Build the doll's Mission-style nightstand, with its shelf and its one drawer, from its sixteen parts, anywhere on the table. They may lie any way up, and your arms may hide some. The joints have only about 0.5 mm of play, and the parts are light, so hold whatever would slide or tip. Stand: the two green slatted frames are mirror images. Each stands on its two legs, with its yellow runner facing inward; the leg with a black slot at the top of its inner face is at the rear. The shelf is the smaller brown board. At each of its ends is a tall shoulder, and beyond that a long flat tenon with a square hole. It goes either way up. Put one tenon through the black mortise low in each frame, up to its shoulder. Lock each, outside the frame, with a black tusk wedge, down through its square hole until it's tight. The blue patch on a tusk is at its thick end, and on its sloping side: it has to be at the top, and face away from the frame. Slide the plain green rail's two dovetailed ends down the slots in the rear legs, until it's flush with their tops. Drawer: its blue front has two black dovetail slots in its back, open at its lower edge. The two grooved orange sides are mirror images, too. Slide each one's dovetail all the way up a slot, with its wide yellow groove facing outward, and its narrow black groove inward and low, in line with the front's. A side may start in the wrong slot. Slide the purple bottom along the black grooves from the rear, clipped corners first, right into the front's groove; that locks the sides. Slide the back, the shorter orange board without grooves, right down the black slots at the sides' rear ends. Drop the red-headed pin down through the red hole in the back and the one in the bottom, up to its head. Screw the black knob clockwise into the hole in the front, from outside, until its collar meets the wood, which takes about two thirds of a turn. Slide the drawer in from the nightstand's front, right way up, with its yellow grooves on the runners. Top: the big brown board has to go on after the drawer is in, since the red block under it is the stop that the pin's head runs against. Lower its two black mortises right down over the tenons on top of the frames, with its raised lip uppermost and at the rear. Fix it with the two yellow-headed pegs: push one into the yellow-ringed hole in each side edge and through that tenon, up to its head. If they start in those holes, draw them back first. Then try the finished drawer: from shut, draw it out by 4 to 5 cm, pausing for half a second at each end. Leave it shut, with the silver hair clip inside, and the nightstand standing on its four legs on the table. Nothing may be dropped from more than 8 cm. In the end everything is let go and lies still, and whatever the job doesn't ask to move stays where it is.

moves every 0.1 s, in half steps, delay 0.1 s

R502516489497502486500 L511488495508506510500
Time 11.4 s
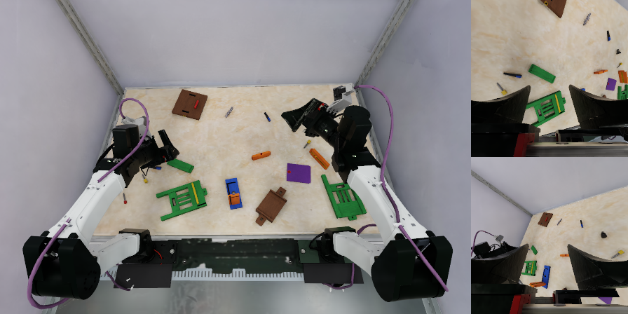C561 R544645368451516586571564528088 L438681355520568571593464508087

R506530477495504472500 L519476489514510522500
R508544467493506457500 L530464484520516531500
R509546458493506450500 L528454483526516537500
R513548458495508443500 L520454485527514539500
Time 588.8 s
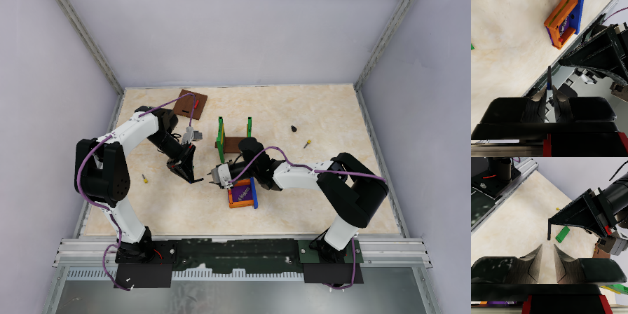C561 R474684331405529490476453585024 L463684330561571464569430479011

R498496503
hold
hold
hold
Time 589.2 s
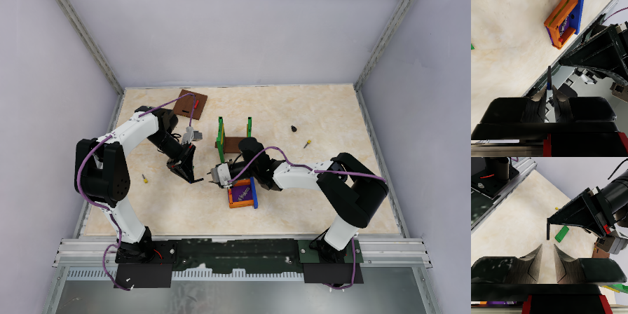C561 R474685331405529490477453585024 L463684330561571464569430479011

R488500499
R478502497500502500500
R471504497
R468498500
R470490509502506504500
R479484513504506505500
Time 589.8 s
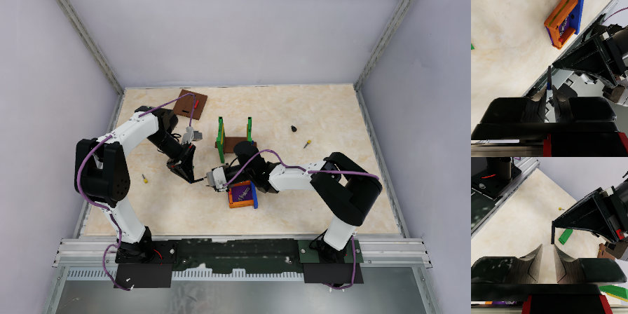C561 R471687329406531489475454586024 L463684330561571464569430479011

R481486511502506504500
R479488510502504504500
R476490508
R476490508
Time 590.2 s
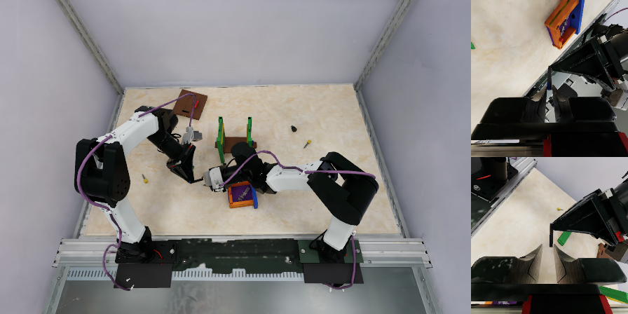C561 R469688329405531491477454586024 L463684330561571464569431479011

R483488508
R487486508
R490486508
R492486509
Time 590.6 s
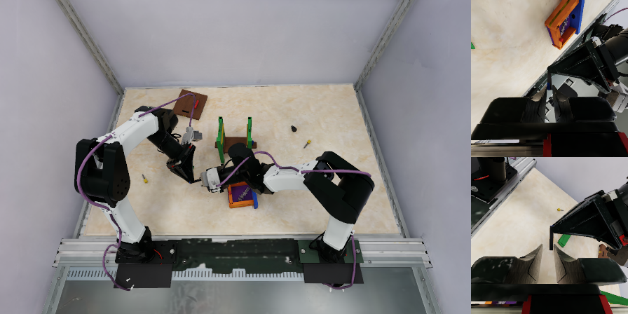C561 R467688329405531492478455586024 L463684330561571464569431479011

R493486507
R493484507
R493486507
R495490504
R498496503
R500500500
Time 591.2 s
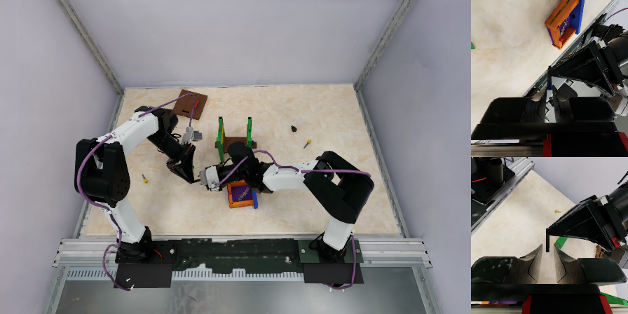C561 R466686330405529492479453586024 L463684330561571464569431479011

hold
hold
R500502500500502500476
R500502500500502500476
R501502498500500500485
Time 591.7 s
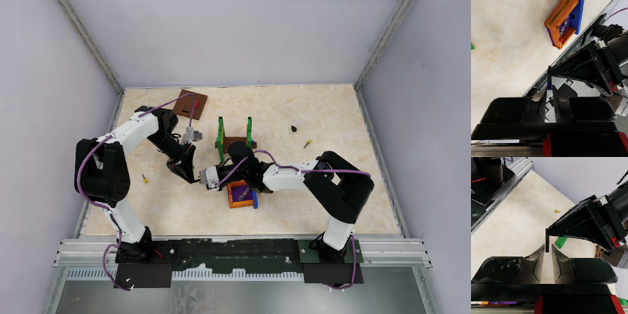C561 R466686330405529493479453586011 L463684330561571464569430479011

R500500500500500500494
R500500500500500500494
R500500500500500500494
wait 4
L503500499500500500515
L503500499500500500515
L503500499500500500513
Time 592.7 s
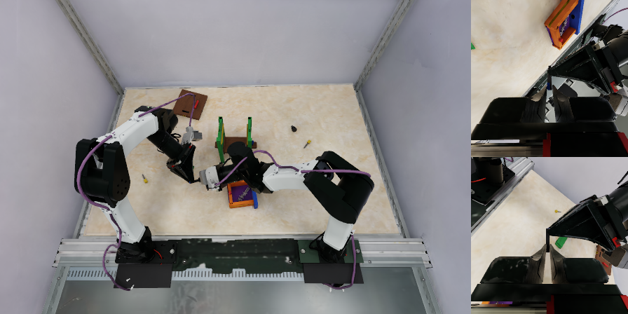C561 R466686330405529493479453586007 L463684330561571464568430479024

hold
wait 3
L486486507
L470470516
L456454523
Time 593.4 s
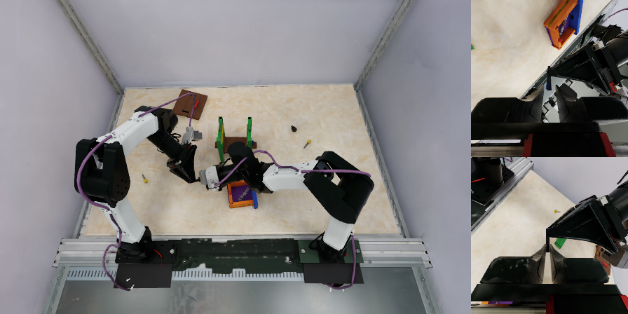C561 R466686330405529493479453586007 L463683330561570464568430480025

L446448526
L454470510495502504500
L469492496491506506500
L480508487491508506500
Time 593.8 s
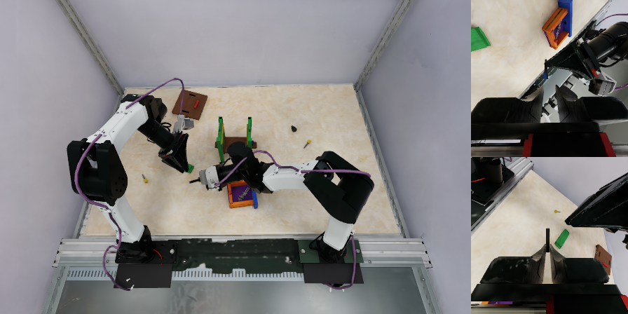C561 R466686330405529493479453586007 L458675335564570469568429479025

L482512491493508507500
L484514494496506507500
L485514497496506507500
L487512498497504505500
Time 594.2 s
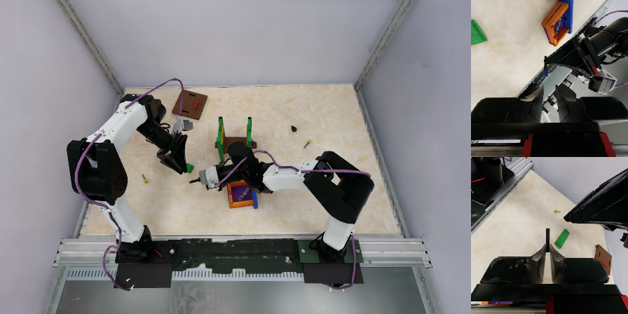C561 R466686330405529493479453586007 L457675334563570466568429480025

L488508499
L493502500
hold
hold
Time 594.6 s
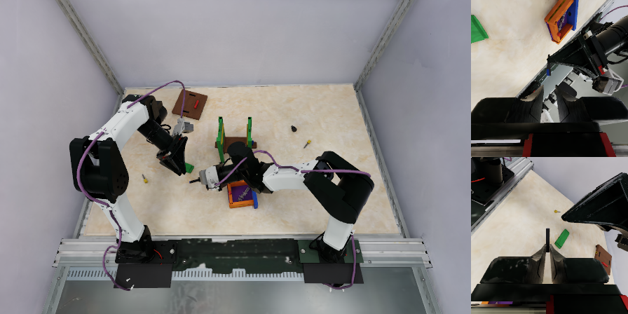C561 R466686330405529493479453586007 L456676334561571464569430479025

hold
hold
hold
hold
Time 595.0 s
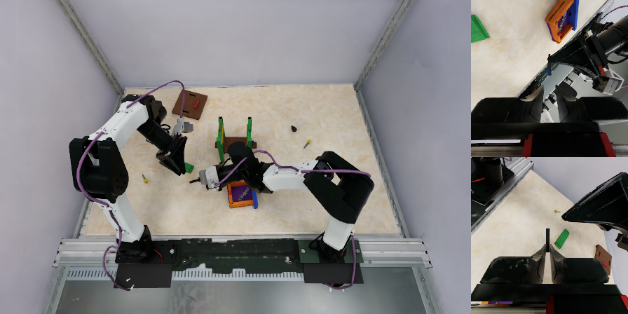C561 R466686330405529493479453586007 L456676334561571464569430479025

hold
R512496501504512505493 L503494502491490496500
R521492502509524511493 L504492505482480495500
R529490503515536517493 L507492504472470491500
R530474508519544522493 L515494503465462488500
R523446523526548529493 L523496501460458485500
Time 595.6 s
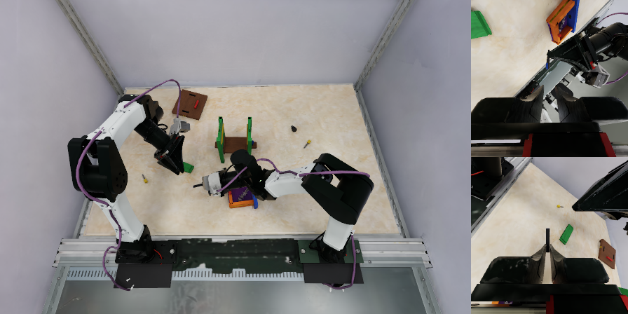C561 R469692328405531499484454587007 L455676335563569465570429487025

R521428533530552534493 L529498496455458484500
R523426534532554536494 L531502494453458483500
R528432533529554536494 L531504497456456483500
R531434533527554535494 L531506501457456481500
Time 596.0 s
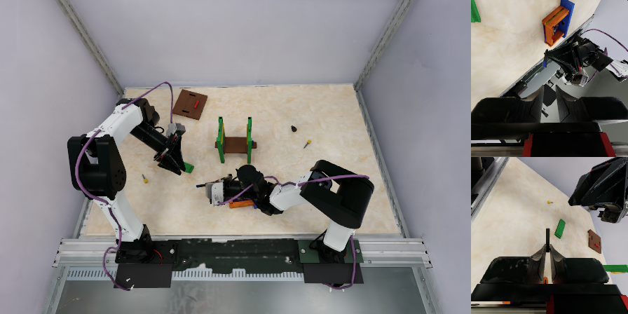C561 R472690327405521522506444582007 L457675334573559466566426515025

R533438534527554535494 L531506504459456482500
R531450533523550530494 L532504507462456482500
R533462529519546525494 L533504508462456482500
R530466527515534520494 L533504508463456483500
